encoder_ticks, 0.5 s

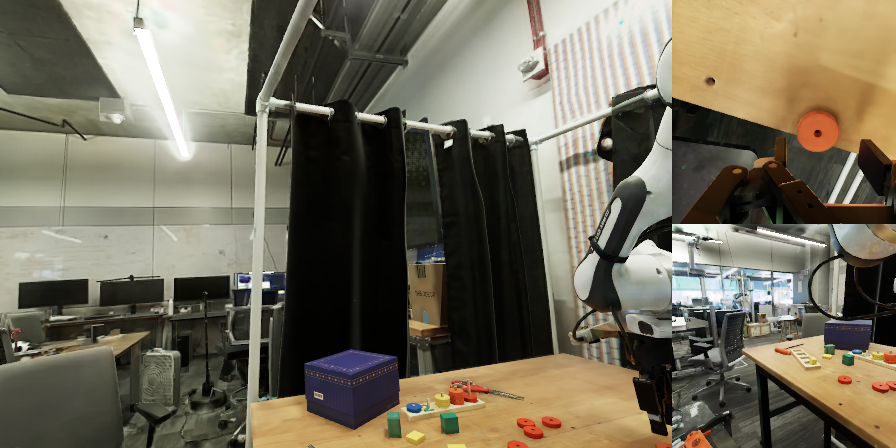R joints -28 -5 -15 -144 -3 139 129, 326 -313 51, -1 0 -100, 17 -99 -1, 53. Camera -44 499 369, 91 -40 14, -40 -92 -5
1726,1992,1873,407,2010,3624,3514,53

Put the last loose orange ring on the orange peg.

1722,2011,1871,401,2023,3651,3596,53
